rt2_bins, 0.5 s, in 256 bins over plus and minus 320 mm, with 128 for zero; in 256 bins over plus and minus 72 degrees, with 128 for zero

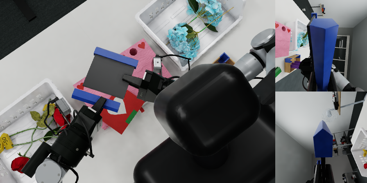R 312 10 346, 83 55 5, -8 20 -98, 5. L 286 112 388, 35 -92 -20, 8 -19 98, 17. Camera 104 121 1354, 15 -11 -98, -60 -80 0

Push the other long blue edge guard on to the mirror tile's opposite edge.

0 128 128 128 128 128 128 255 128 125 122 129 128 127 255
